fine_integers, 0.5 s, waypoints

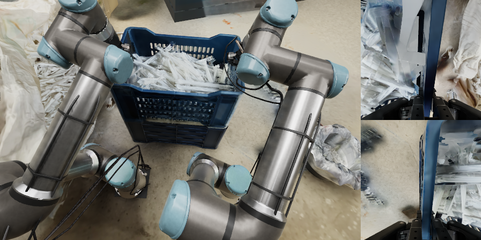R 359 -200 474, 37 -1 -93, 2 100 0, 14. L 372 261 475, 38 -1 -93, 2 100 0, 14. Camera -191 6 1010, 49 1 -87, 6 -100 2
35876,-20026,47426,338,27574,-86,1392,37152,26066,47462,299,27554,-53,1376

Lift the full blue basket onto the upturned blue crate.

35807,-20005,46787,334,27600,-35,4,37046,26059,46838,292,27566,-52,0
